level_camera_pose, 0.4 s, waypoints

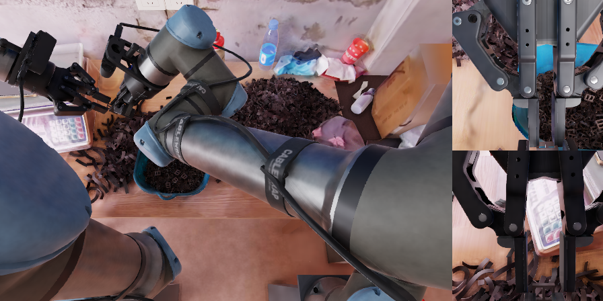R -262 517 371, -71 71 0, 0 1 100, 13. L -290 509 372, 70 71 -1, 0 -1 -100, 26. Camera 750, 1 90 44, 100 -1 0
R435629343429571500500501600013 L428627343570571499500499400026

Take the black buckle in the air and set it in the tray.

R435629343429571500500501600000 L428627343570571499500499400023
